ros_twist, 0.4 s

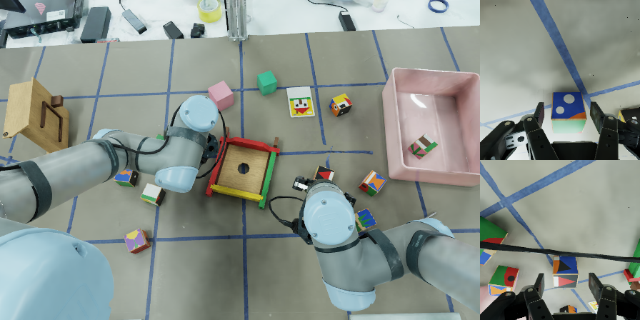R 420 -205 73, 46 -20 -87, 41 91 0, 65. L 575 213 32, 21 45 -87, -91 42 0, 65. Camera 177 -20 801, 41 3 -91, -2 -100 -4

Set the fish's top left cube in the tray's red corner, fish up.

right_twist: {linear: {x: 0.000, y: 0.000, z: 0.000}, angular: {x: 0.00, y: 0.00, z: 0.00}}
right_gripper: {position: 0.065}
left_twist: {linear: {x: -0.001, y: 0.000, z: 0.000}, angular: {x: 0.00, y: 0.00, z: 0.00}}
left_gripper: {position: 0.065}
